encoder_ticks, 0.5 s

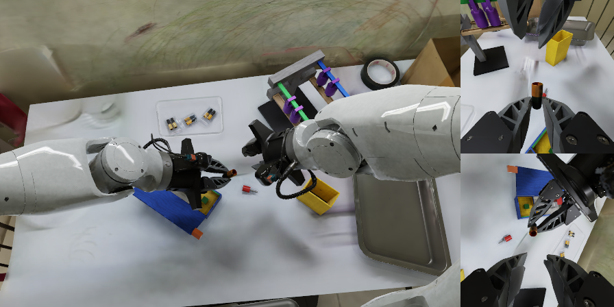R joints 60 -69 -83 -131 44 -12 1, 341 -99 167, 22 44 -87, 70 54 46, 30. L joints -13 -49 46 -113 -71 0 -12, 331 -38 101, 4 -77 -64, -100 -5 0, 13. Camera 102 -4 864, 34 -6 -94, -12 -99 2
2732,1262,1099,555,2545,1914,2055,30,1906,1493,2574,763,1235,2053,1909,13

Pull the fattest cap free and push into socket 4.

2652,1238,1134,556,2490,1955,1992,30,1906,1493,2574,763,1235,2053,1909,0
